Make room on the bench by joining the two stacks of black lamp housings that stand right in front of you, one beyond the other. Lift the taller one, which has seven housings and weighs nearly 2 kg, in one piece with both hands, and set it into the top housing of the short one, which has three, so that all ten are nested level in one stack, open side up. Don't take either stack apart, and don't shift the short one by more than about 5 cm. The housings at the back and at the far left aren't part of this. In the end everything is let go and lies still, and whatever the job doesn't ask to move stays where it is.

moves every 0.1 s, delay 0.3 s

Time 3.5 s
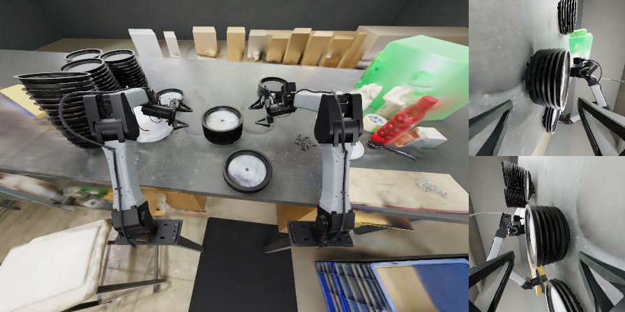C553 R522612402411541518542591500098 L444616398589541520542409502098

R489511494496498503500 L511488498500501496500
R491508494497498503500 L509484499502501496500
R494507495497498502500 L507483500502501496500
R495505495497498502500 L506483500502501496500
R495504496498497502500 L506483500503501496500
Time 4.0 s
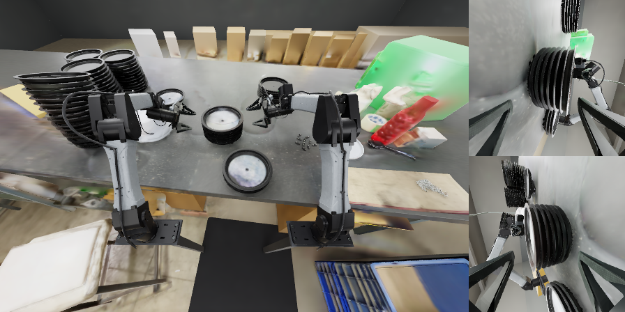C553 R519614402410540518540591500098 L446620398589541519541409505098

R495504496498497502500 L506483500503501496500
R495503496499498502500 L505484500503501497500
R495499498 L504485500503500498500
R497497499 L501487501503500499500
R499498499 L500492500
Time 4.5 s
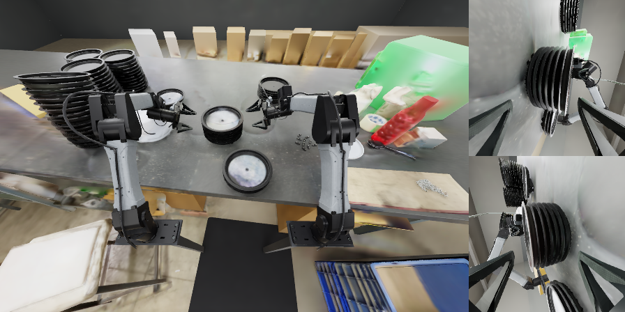C553 R519616401410540516540592497098 L447620398590539518539408506098

L500498500
hold
L499502500
L499502500
L499502500
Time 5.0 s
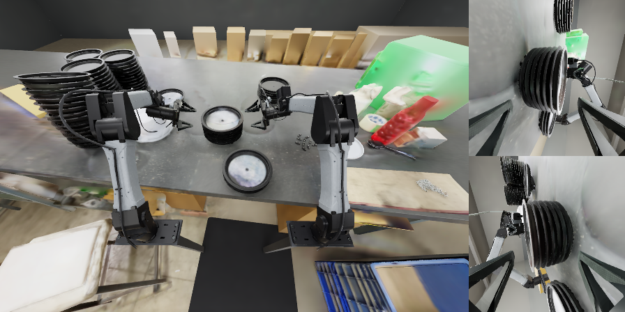C553 R518616401409538515539592498098 L448616398591537519537407503098

L499502500
L499502500
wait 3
R493505500 L509509501
R486511499 L517515501
R484513498500500500500 L521517498499500500500
R484515497 L521513496497500500500
R487516499 L516508497
R491517500498502498500 L512504499
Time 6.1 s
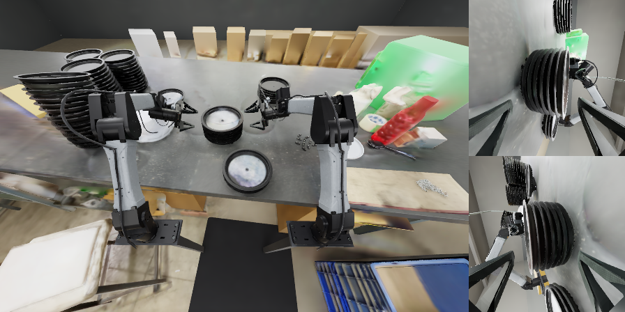C553 R516617401408537516537593501098 L451619399591537520537407499098

R493518501497502498500 L510504499
R495518500497502498500 L508503499
R495517501497502498500 L507503499
R495518501497502498500 L507503500500499502500
R494518501498501498500 L507503500
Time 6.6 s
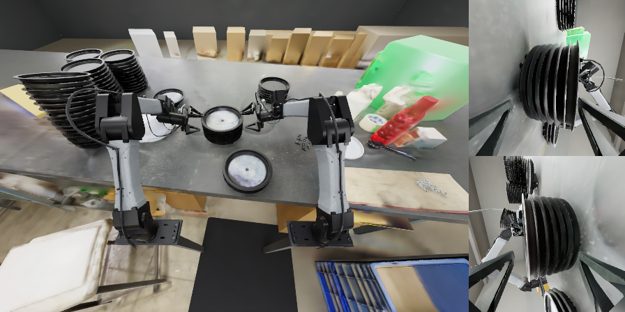C553 R511618400408535515536593503098 L457624399591536519537407500098

R494519500497501497500 L508503499
R496519501497502497500 L506502499
R498516501498502497500 L504501499
R499514502498502498500 L502500499
R500513502498502498500
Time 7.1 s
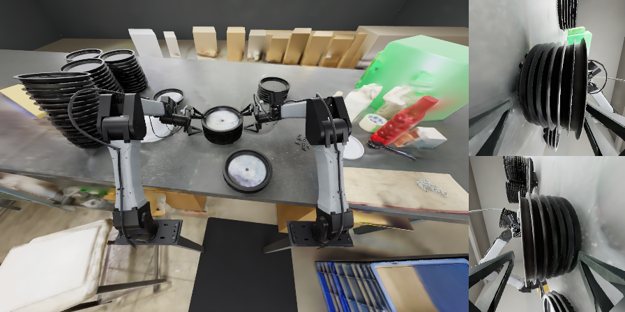C553 R508620400408535515536593503098 L459626399591537520537407500098

R500513502498502498500
R500513501498501497500
R500512501498501498500
R499507501
hold
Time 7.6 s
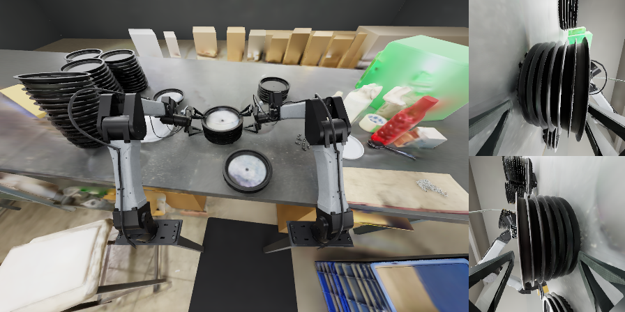C553 R508621400408536516536593502098 L460626399591537520538407501098

R500497501
R500497501
R500497501
R500497501
R500497501
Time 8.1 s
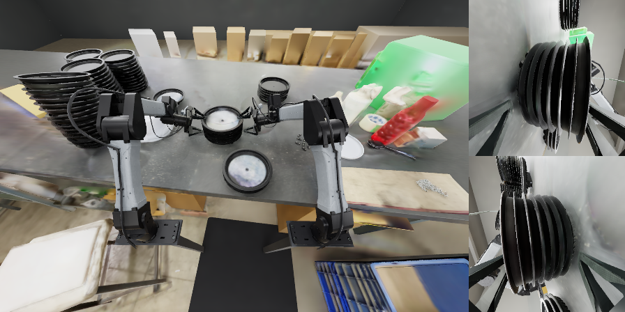C553 R508625400409537516538593500098 L460626399590538520539408501098

R500497501
R500497501
R500497501
R500497501
R496500500 L504501500
R493501500 L507503500
R491504499 L510504499
R490507497 L510504498
R493509498497501499500 L506503498
R492511496496500499500 L505503499
R489512495496500500500 L505504501
R488511495496500500500 L506504500
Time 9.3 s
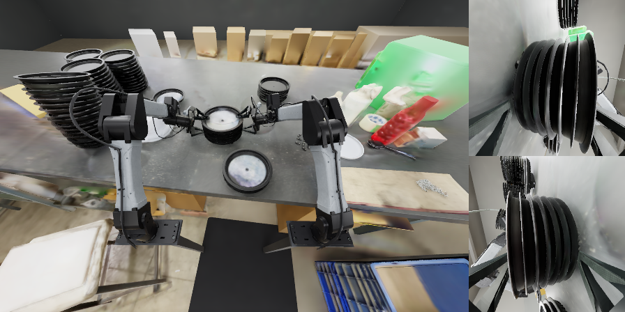C553 R506623401408536517538593504098 L463627398591537520538408500098

R489512494496499500500 L505503500
R489512492495499500500 L504502499
R489511492496498500500
R489512492496498500500
R489511491496498500500
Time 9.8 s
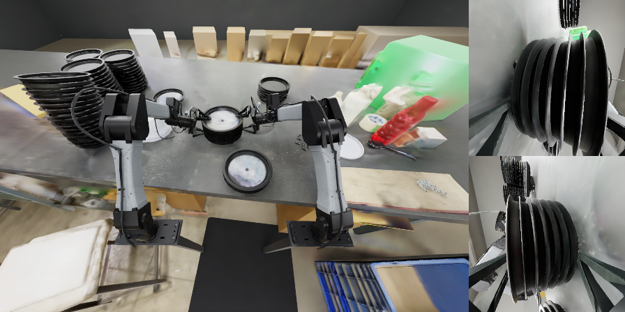C553 R506624402409537519538593503098 L465628398590538520539408500098

R489511492496498500500
R490511492496498500500
R489511491497498500500
R489511491497498500500
R489511491497497499500
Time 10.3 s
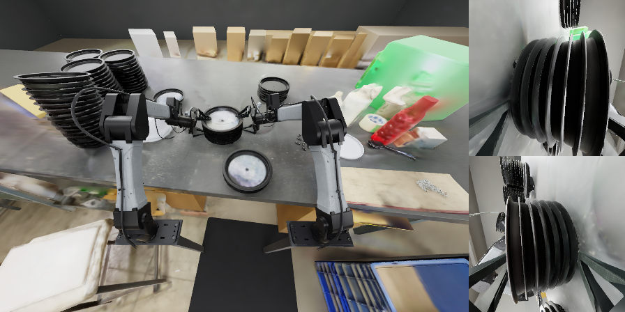C553 R506624402409537519538593502098 L465628398590538520539408501098

R489511491497497499500
R489511491497497499500
R490511491497497499500
R493512491497497500500
R495512490497497500500
R500510491498497500500
R512501496
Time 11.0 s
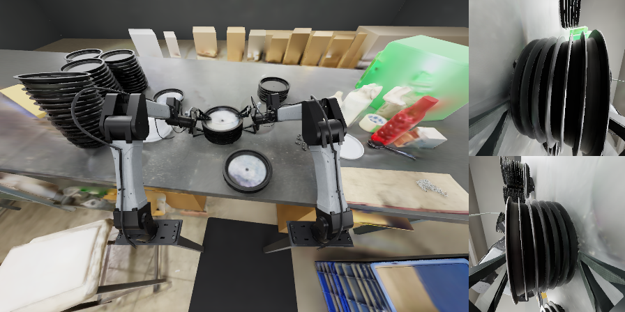C553 R506624402409537519538593502098 L465628398590538520539408501098

R515502498
R515500498
R515499499
R515499500
R515499500
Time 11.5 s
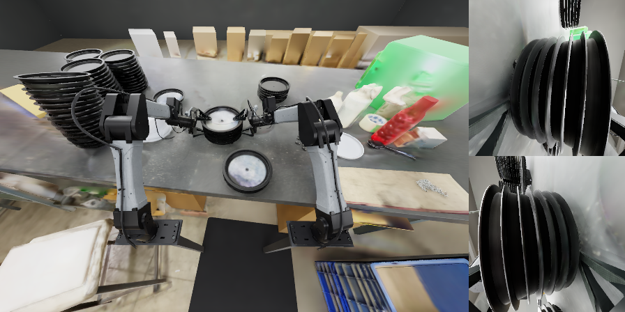C553 R503627399409537516538592502099 L465628398590538520539408501098

R515498500
R515498500
R515498501
R513499500
R512499502
R510498504500503499500
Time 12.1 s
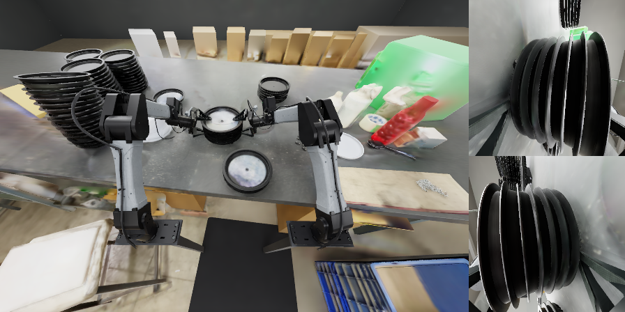C553 R503627399408537514538593502099 L465628398590538520539408501098

R508498505500503499500
R508498505500503499500
R507498505501503499500
R506498505
R503498504
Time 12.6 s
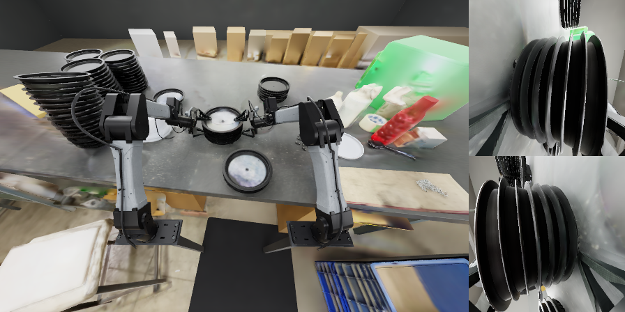C553 R504627397408536513537593501099 L465628398590538520539408501098

R503498504
R503498504
R502498504
R502498503
R501499502
hold
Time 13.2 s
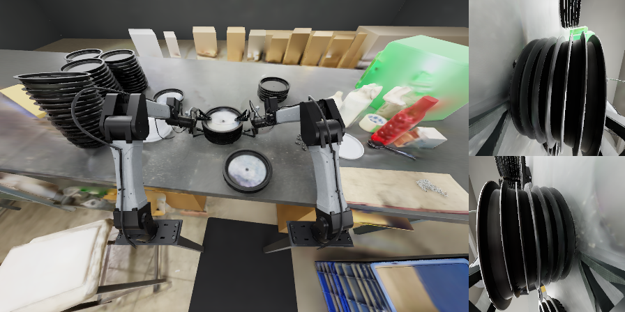C553 R505627398408537514537593501099 L465628398590538520539408501099

hold
R497499502
R495498502
R492498503
R489498503
R489498502
R489498502
